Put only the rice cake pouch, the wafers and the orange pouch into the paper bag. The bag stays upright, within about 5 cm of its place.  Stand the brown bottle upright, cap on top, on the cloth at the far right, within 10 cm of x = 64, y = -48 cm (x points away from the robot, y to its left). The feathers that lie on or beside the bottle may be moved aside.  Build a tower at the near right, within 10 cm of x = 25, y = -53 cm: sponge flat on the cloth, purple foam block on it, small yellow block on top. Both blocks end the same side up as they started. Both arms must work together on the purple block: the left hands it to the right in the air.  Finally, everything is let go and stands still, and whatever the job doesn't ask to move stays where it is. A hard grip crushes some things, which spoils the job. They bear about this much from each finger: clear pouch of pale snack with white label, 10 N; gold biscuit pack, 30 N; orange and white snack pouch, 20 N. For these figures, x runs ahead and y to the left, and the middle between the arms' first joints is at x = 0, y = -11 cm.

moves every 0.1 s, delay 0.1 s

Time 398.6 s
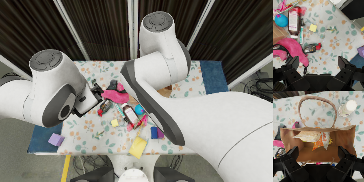C567 R516647332502599514599500484085e551550215 L450654297500600499424499435084e422550188

hold
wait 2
R498499485497501501500
R495498470495503502500
R494496466495503502500
R491497457496504504500
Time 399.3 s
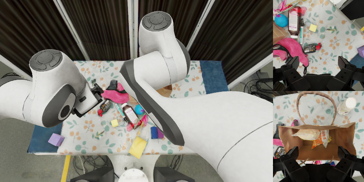C567 R515648328504599509598498482085e551550213 L450654297500600499424499435084e422550188

R490500448496504505500
R491503441495504505500
R492511439495505505500
R492517440495505505500
R492522443495505505500
